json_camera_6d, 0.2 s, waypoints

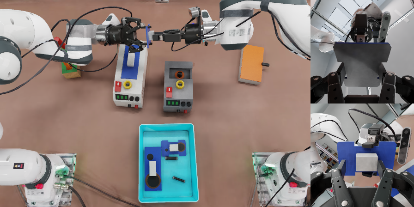R 0 -257 847, -99 4 9, 7 -44 89, 60. L -25 -265 856, 90 14 -42, -7 -90 -44, 58. Camera 1054, -1 -32 -95
{"right": {"position": [0.000, -0.257, 0.847], "rotation": [-0.080, -0.896, -0.438, 0.067, -0.443, 0.894], "gripper": 0.060}, "left": {"position": [-0.025, -0.265, 0.856], "rotation": [0.438, -0.419, 0.795, -0.066, -0.897, -0.436], "gripper": 0.058}}

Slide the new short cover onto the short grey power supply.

{"right": {"position": [-0.008, -0.261, 0.853], "rotation": [-0.077, -0.896, -0.437, 0.072, -0.442, 0.894], "gripper": 0.061}, "left": {"position": [-0.024, -0.264, 0.857], "rotation": [0.441, -0.418, 0.794, -0.066, -0.897, -0.436], "gripper": 0.018}}
